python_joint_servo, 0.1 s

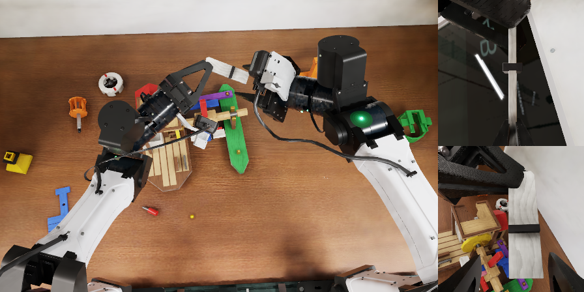R joints 16 84 77 -23 -38 -41, 376 -33 338, 47 78 -42, 87 -36 33, 47. L joints -16 84 47 49 34 111, 393 37 359, 63 -76 18, 45 16 -88, 4. Camera 19 32 914, 37 -2 -93, -4 -100 0
right.servo_j([0.285, 1.463, 1.337, -0.408, -0.658, -0.718])
right.gripper.move(0.047)
left.servo_j([-0.286, 1.472, 0.827, 0.857, 0.592, 1.934])
left.gripper.move(0.004)

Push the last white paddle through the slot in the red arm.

right.servo_j([0.288, 1.464, 1.369, -0.406, -0.645, -0.731])
right.gripper.move(0.005)
left.servo_j([-0.285, 1.472, 0.827, 0.857, 0.595, 1.934])
left.gripper.move(0.000)
